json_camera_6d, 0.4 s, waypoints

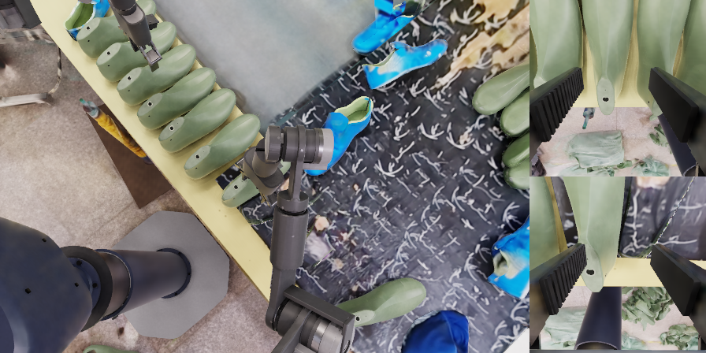R -22 27 953, -11 24 97, 63 76 -12, 61. L -296 -296 993, -8 25 96, 65 75 -14, 61. Camera 1060, 0 -20 -98
{"right": {"position": [-0.022, 0.027, 0.953], "rotation": [0.766, -0.599, 0.232, 0.634, 0.764, -0.119], "gripper": 0.061}, "left": {"position": [-0.296, -0.296, 0.993], "rotation": [0.759, -0.613, 0.221, 0.647, 0.749, -0.144], "gripper": 0.061}}

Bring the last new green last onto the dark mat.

{"right": {"position": [0.139, 0.167, 0.931], "rotation": [0.887, -0.419, 0.194, 0.443, 0.891, -0.101], "gripper": 0.062}, "left": {"position": [-0.296, -0.296, 0.993], "rotation": [0.759, -0.613, 0.220, 0.646, 0.749, -0.143], "gripper": 0.062}}
